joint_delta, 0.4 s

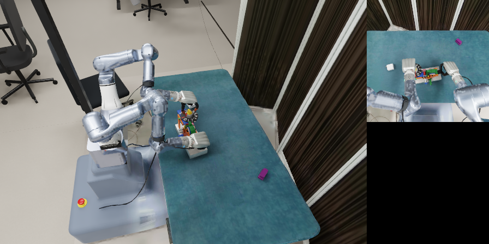R joints 107 -88 -47 -109 -13 77 34, 426 -113 147, -13 70 -70, 98 18 -1, 0, tips -16 102 94, -38 109 128, -34 77 77, -48 82 64, -65 80 58. L joints -106 -81 -16 -104 -44 87 48, 432 81 191, 3 -17 -99, 99 16 0, 60, tips -3 88 128, 11 136 149, 13 82 72, 32 78 72, 49 80 66. Camera 225 -829 1142, 12 65 -75, 98 -19 -1

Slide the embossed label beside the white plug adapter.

R402500442462460649481512t499499503i500501501m500500500 L572586501384581479413499t500501499i500499500
